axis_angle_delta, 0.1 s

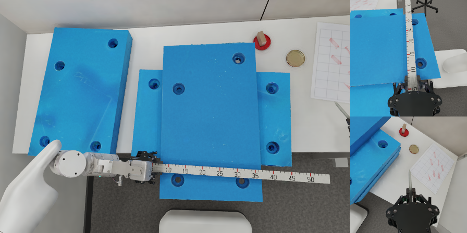R 578 -407 183, 63 18 -75, 51 -83 22, 8. L 451 136 164, -4 -69 -72, -100 6 0, 24. Camera 460 4 894, 19 11 -98, 0 -99 -11

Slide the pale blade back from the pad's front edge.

right position: 0.7 -1.0 -1.3; rotation: 0.53 -0.10 -0.84 4.7; gripper: 0.0
left position: 2.9 2.2 0.1; rotation: -0.01 0.01 -1.00 0.6; gripper: 0.0
